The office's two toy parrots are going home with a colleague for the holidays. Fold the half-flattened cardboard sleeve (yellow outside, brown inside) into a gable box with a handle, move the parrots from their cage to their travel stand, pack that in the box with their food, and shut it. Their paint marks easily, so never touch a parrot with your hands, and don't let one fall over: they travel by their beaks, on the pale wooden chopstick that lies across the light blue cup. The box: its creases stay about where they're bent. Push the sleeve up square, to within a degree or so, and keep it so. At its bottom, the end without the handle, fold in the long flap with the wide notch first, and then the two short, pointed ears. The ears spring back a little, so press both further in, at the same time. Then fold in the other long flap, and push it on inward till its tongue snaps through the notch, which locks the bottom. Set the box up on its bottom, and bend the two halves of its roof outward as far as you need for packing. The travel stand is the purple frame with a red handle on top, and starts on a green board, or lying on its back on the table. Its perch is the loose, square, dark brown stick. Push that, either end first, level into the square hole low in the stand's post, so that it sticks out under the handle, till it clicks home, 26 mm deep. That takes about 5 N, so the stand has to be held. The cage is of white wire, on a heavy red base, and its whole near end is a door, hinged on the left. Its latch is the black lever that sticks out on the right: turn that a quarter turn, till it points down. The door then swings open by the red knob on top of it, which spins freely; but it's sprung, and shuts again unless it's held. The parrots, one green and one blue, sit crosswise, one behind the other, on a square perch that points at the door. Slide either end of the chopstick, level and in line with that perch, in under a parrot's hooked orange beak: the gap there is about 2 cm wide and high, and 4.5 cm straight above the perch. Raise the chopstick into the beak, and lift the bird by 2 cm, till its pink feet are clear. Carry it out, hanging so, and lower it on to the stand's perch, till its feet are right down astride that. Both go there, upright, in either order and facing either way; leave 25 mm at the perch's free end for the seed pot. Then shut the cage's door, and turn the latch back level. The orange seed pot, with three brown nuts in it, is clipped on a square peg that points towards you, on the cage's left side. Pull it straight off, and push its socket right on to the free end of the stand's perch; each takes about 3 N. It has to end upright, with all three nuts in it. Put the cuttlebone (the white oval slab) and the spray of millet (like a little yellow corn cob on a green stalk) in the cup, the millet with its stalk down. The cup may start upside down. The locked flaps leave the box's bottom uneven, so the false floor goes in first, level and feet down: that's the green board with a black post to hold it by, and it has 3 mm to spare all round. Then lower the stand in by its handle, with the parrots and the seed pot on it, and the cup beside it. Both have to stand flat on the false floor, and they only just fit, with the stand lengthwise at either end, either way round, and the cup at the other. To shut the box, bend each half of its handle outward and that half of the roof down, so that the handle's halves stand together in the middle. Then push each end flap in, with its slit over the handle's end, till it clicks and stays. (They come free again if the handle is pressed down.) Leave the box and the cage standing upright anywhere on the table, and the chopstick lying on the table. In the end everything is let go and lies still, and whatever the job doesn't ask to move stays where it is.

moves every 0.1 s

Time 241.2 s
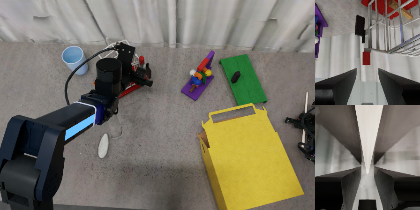C567 R633717332524559577404501529020 L479672359534547581408500539041

R497481502
R498477502
R498486502
R497491501
R496491500
